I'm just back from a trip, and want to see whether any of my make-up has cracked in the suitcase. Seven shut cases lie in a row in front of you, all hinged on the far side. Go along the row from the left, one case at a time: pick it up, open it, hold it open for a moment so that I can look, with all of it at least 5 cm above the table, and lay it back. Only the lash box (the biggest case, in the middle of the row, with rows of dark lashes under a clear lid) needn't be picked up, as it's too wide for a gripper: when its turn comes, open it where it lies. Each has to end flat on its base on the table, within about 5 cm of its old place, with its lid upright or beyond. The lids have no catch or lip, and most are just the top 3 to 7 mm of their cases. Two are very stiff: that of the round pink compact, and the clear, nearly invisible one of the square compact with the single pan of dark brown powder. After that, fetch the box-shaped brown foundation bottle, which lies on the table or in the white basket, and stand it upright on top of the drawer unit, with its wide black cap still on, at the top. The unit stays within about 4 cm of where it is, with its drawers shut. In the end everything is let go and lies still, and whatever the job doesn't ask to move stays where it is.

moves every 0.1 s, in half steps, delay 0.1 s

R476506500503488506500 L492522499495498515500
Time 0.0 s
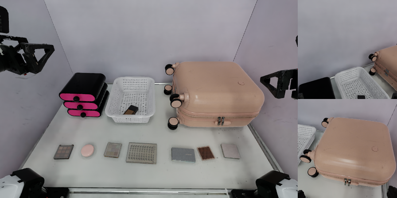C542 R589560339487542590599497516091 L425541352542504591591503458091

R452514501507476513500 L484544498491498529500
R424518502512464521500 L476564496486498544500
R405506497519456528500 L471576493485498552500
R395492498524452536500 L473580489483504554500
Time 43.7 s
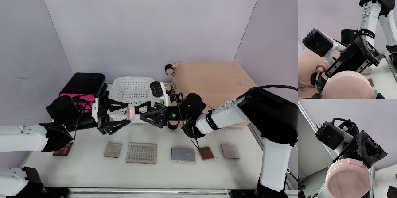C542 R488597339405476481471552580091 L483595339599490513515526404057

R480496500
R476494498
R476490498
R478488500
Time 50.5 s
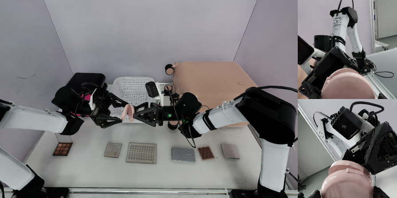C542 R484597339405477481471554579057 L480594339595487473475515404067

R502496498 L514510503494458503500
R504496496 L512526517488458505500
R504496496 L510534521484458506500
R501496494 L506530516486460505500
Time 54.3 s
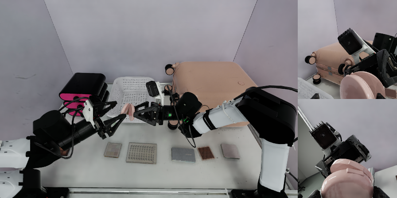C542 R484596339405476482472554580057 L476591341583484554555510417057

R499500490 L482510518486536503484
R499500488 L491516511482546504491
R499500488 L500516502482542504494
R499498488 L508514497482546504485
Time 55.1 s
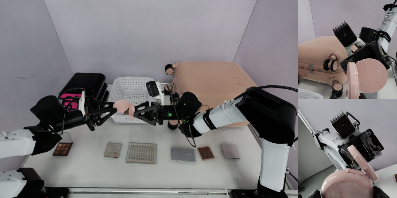C542 R485597340404477483473555579057 L471595346596489525526503403019

R499496494 L508482495492526497500
L504480498496514496500
L503480506496506496500
R501502508 L502482518494514497484
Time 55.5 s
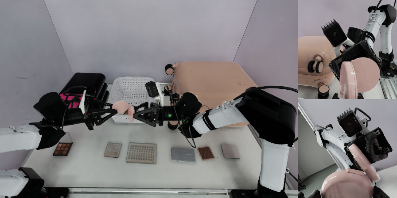C542 R484596338405476480470553579057 L472595344599489511511500401016

R501502510 L500486524490522497484
R499504512 L502490520490522499490
R499506514500506498490 L503492506488516499492
R499506510 L502492502490508499493
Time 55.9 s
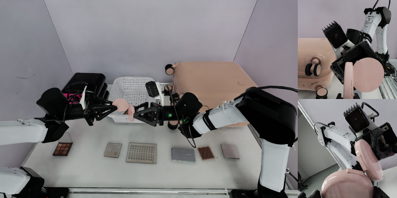C542 R484596338405476479469554578057 L472594346599488504504500400008

R499506510 L502492502490504499493
R499506510 L502490502490504499493
R499506510 L502490502490504499493
R499506508 L502492502490504499493
R499506508 L502492502490504499493
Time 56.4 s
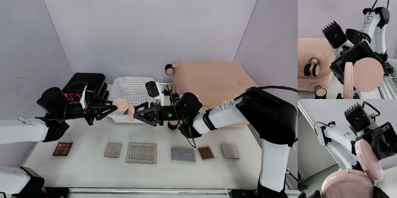C542 R485595338405476479469554578057 L472594346599488503503500400008

R499508508 L500494502490502499493
R499508508 L500494504492500499493
R499510506 L500496504492500499493
R498510504 L500496504494498499493
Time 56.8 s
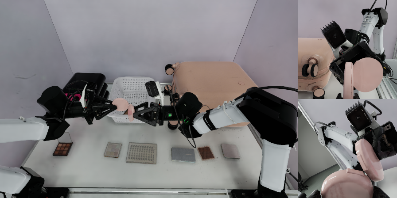C542 R484595337405476480469554578057 L472593346599488501501498400008

R498510504 L500496504494498499493
R498510504 L500496504
R498510504 L500496504
R498510504 L500496504
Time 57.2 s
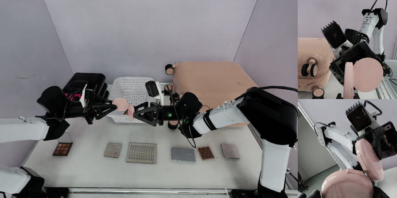C542 R484595337405476480469555578057 L472593347599488501501497400008

R498510504 L500498502
R498510504
R498508504
R498508504
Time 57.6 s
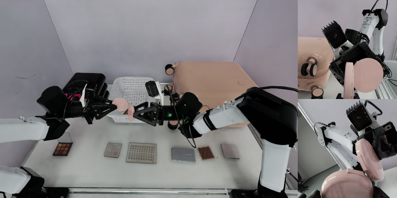C542 R484595338405476480470555578057 L472593347599488501501496400009

R498508502
R498508502504500498535
R498508502502500498535
R500508500496498496528 L500498500508498501493
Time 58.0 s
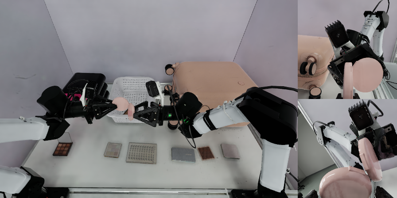C542 R484596339405477481472550582077 L472593347599488503501489401008

R501494490488492499500 L499504494520500502493
R503482486486492501500 L499506492524500504493
R503482486486490501500 L499508494524502504493
R515486488486492501500 L499510494522502504493
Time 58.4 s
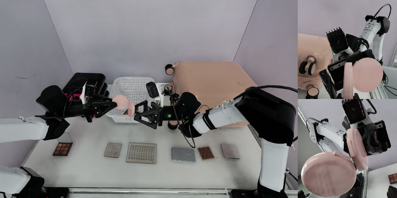C542 R484598341404479483475549584091 L472591348599487504502485401008

R525488491486492501500 L499510494520502504493
R533492493488492501500 L481508494517496506493
R538494496490492501500 L461508492513488511493
R532488495492492503500 L443514494508476519493
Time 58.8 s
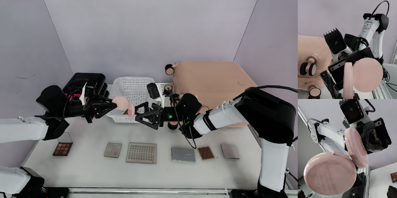C542 R486599340404479483474551582091 L471591347599488503502491400008

R523482492492492503500 L434530499503468528493
R517482486494492503500 L436566506492464539493
R512484483492492501500 L442596520483460548493
R513486485492492501500 L444612528477462555493
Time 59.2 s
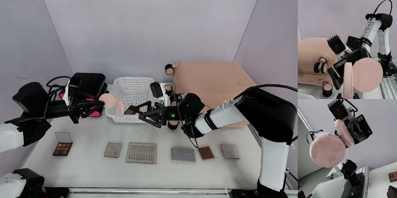C542 R488599342404478484474551582091 L461587344599494515515500401008

R513486485492492501500 L442608528479464556493
R511484487494492501500 L442594526486470558493
R507484489496494502500 L442588520488476558493
R506490495 L443588514488482559493
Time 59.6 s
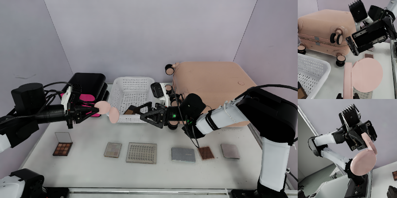C542 R489599341404477482473553580091 L454597347594515530531496405008

L443586512486488560493
R500504502 L443586510484494562493
R498506504 L442586508482500562493
R498506504 L442584504482506560493
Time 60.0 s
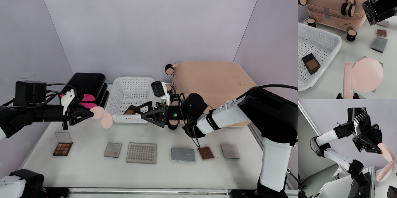C542 R489597339405476480470553579091 L446607350582543537541500409008

R498506504 L442582500482512558493
R498506502 L443580498479518554493
R498506502 L445576497477522553493
R498506502 L449572495477528549493
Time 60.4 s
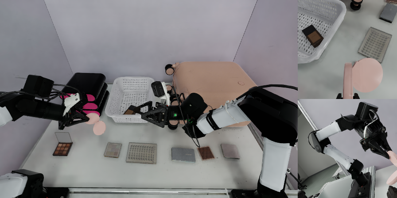C542 R489597339405476480470553579091 L438617352568567530539502408008

R498506502 L451570493474532545493
R498506502 L455568490474536541493
R498506502 L459568488472540537493
R498504502 L465564487471544533493
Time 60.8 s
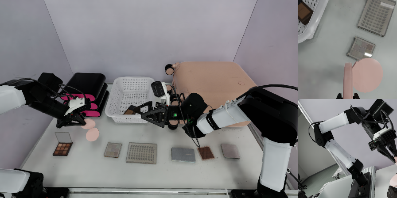C542 R489597339405476480470553579091 L432626353555583513528497404008

R498504502 L467562487469546529493
R498506502 L472560485468548525493
R498504502 L478558482468548523493
R498504502 L482568482473540515493
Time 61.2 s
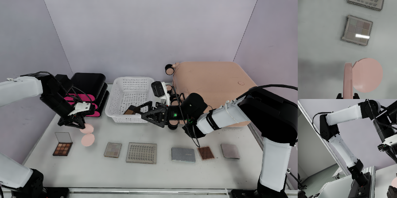C542 R489597339405476480470553579091 L429634355544590496513489401008

R498504502 L484578483481528510493
R498504502 L488580481486520503493
R498504502 L490580481490514501493
R498504502 L490574483490510501493
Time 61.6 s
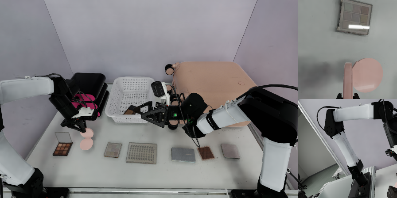C542 R489597339405476480470553579091 L427644356536592484500482402008

R498504502 L491568487490508499493
R498504502 L491558487490506499493
R498504502 L492554481490506499493
L492548477490504499493
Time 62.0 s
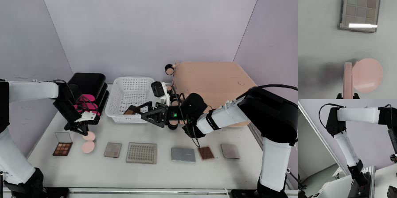C542 R489597339405476480470553579091 L427650357535592483498483402008

L493544473488504499493
L493538473488504499493
L493534473488504499493
L493528471488504499521
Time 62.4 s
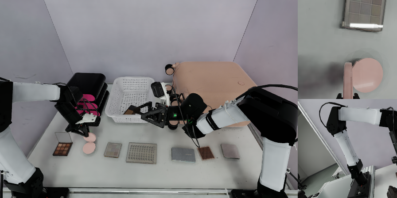C542 R489598340405476480470554579091 L427654358535592484498484401008

L493524469486504499521
L491524467486504499518
L491524467484504500500
L493520471486504499500
